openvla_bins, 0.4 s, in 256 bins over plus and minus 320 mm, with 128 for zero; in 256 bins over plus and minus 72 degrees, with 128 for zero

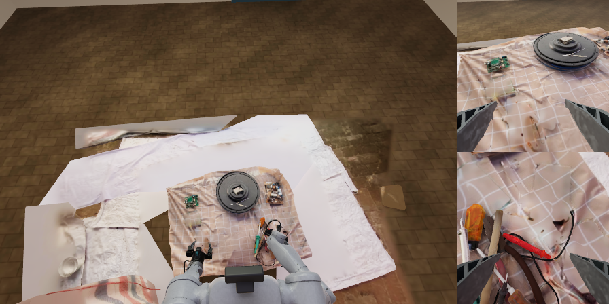R 304 527 1422, 21 21 96, 92 30 -27, 82. L -150 531 1289, 9 -38 92, 99 9 -6, 83. Camera 1578, -1 -49 -87

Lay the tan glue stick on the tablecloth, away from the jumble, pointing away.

105 132 132 109 117 142 253 128 128 128 128 128 128 255
